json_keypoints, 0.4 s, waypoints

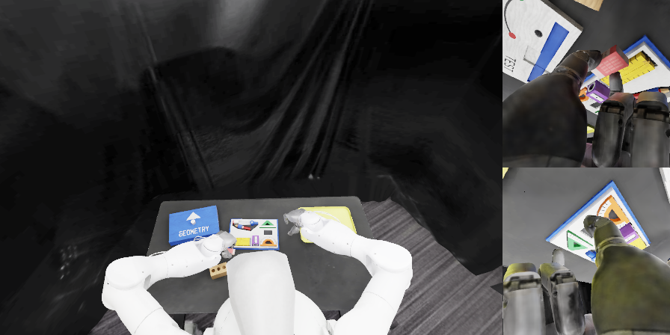R 522 -171 105, 1 11 -99, -100 -2 -1, 46, tips -49 -69 201, -47 -124 200, -22 -77 99, -3 -78 93, 16 -85 82. L 432 127 91, -1 0 -100, 98 -21 -1, 20, tips -47 77 196, -47 106 195, -28 75 100, -8 77 94, 9 86 86. Camera -46 25 1231, 66 -2 -75, -7 -100 -3
{"right": {"points": [521.4, -184.4, 224.5, 554.8, -170.7, 105.4, 489.3, -171.8, 105.0], "thumb": [-49.4, -69.3, 200.7], "index": [-47.3, -123.8, 200.1], "middle": [-22.3, -77.0, 98.6], "ring": [-2.7, -78.2, 93.2], "little": [15.9, -85.1, 82.5]}, "left": {"points": [433.8, 127.1, 211.1, 451.7, 122.9, 90.9, 412.5, 131.2, 91.4], "thumb": [-47.0, 77.0, 195.8], "index": [-47.5, 106.3, 194.7], "middle": [-27.5, 74.8, 99.9], "ring": [-7.8, 76.7, 93.9], "little": [9.4, 86.0, 86.1]}}

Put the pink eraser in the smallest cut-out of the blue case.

{"right": {"points": [502.1, -212.7, 235.7, 537.2, -195.7, 117.2, 468.9, -198.4, 116.3], "thumb": [-49.3, -69.6, 200.7], "index": [-47.2, -123.5, 200.0]}, "left": {"points": [488.1, 31.7, 201.3, 496.4, 29.9, 81.2, 476.6, 33.2, 81.4], "ring": [-7.7, 76.6, 94.1]}}
